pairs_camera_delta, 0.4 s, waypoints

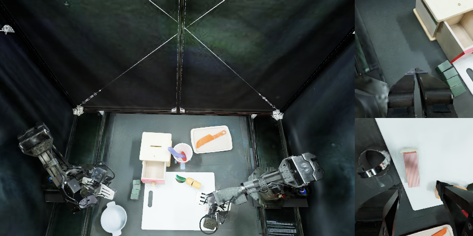R 149 392 1073, -4 42 90, -97 -24 7, 49. L -305 271 1057, 30 -30 90, 91 38 -18, 0. Camera 1232, 1 -44 -90

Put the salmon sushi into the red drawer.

R: position x=+9 y=+4 z=+11 rotation rx=-1.2 ry=+1.6 rz=-0.4 grip=+1 | L: position x=-4 y=+5 z=-4 rotation rx=+1.5 ry=-0.4 rz=-0.8
